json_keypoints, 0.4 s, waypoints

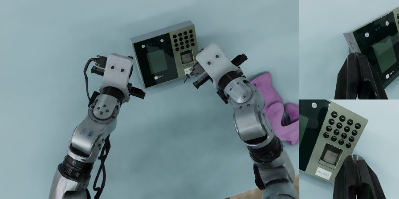R 371 -168 105, 81 16 -56, 35 -90 25, 0. L 401 0 105, 73 -50 -47, -56 -83 0, 0. Camera 168 18 847, 18 -5 -98, -27 -96 0
{"right": {"points": [272.8, -187.1, 172.1, 367.1, -158.8, 102.7, 374.0, -176.9, 107.7]}, "left": {"points": [313.2, 59.7, 161.4, 394.9, -8.1, 104.6, 406.2, 8.4, 104.6]}}

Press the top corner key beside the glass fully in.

{"right": {"points": [280.5, -162.3, 179.0, 375.9, -141.6, 108.5, 382.6, -159.2, 115.2]}, "left": {"points": [331.7, 43.8, 177.7, 413.4, -24.8, 121.8, 424.7, -8.4, 121.7]}}
